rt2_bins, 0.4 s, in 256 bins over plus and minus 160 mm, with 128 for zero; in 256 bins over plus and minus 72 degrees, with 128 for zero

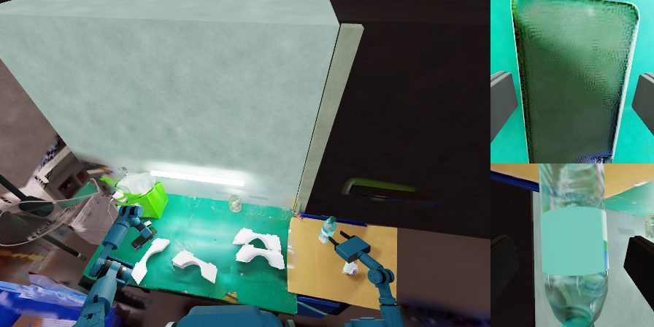R 523 -538 153, 83 37 -42, -40 92 3, 72. L 626 559 27, 7 -6 -100, -65 -76 0, 72. Camera -45 -48 1334, 69 0 -72, -2 -100 -1

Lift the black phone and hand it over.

0 127 127 128 129 128 128 0 127 128 125 128 128 127 0
